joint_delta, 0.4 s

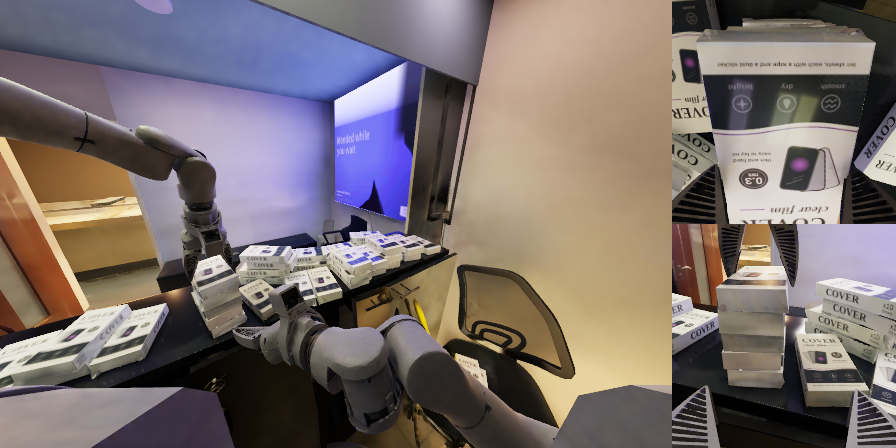R joints -70 -21 -56 -148 58 -60 -53, 140 216 114, 64 67 -37, 73 -69 0, 113. L joints -75 53 167 -108 -2 -12 -63, 284 424 163, 27 26 -93, -70 71 0, 99. Base. Camera -237 24 481, 95 1 -31, 0 -100 -1

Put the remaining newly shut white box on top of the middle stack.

R500500500500500500500501 L502501500502500496498515 B500500500
